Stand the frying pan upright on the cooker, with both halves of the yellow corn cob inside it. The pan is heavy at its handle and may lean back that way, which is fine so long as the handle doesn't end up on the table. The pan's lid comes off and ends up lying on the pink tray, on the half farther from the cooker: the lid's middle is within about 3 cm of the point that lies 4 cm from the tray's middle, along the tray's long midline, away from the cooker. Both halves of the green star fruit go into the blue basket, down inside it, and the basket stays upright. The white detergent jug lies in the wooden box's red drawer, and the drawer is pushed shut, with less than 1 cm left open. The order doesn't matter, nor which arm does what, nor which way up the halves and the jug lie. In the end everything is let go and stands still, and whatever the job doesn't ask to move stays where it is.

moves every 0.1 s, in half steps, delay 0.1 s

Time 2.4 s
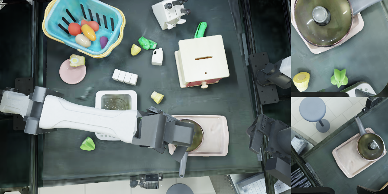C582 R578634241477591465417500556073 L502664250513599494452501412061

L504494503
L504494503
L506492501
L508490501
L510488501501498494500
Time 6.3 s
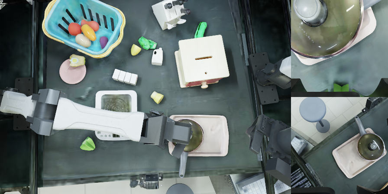C582 R578634240477590464417500556073 L504678250513599494452501412039

R466520481511494508483 L498498500500500500471
R427546458526486518494 L498498500500500500472
R389564439538478529507 L498496500500500500473
R357572422545470538500 L498496500500500500473
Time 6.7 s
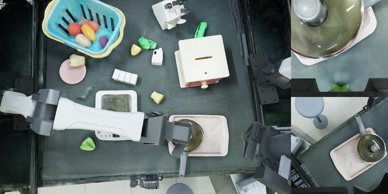C582 R574640237477593472415495553057 L504678250513599494452501412027

R342572416549466543500 L498496500
R339566418551464543500 L498476500
R341560422551464541500 L498458502
R372540443544470534500 L505410521501500490490
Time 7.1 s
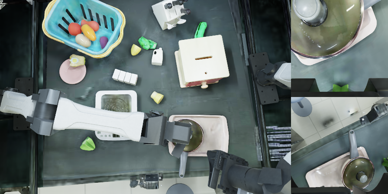C582 R552656224467594494411471535056 L504678250513599494452501412027

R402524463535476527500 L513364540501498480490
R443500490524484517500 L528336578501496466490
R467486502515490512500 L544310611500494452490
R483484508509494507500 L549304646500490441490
